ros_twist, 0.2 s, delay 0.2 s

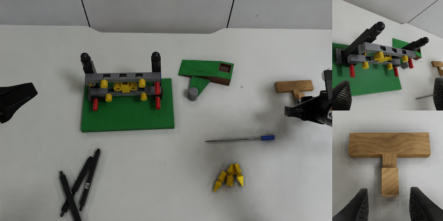R 380 -352 45, 64 5 -77, 8 -100 0, 35. L 275 238 249, 71 -55 -44, -16 -73 66, 70. Camera 11 -14 700, 47 0 -89, 1 -100 0

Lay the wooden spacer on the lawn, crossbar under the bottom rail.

right_twist: {linear: {x: 0.019, y: 0.004, z: -0.026}, angular: {x: -0.02, y: 0.00, z: 0.01}}
right_gripper: {position: 0.036}
left_twist: {linear: {x: 0.000, y: 0.000, z: 0.000}, angular: {x: 0.00, y: 0.00, z: 0.00}}
left_gripper: {position: 0.070}
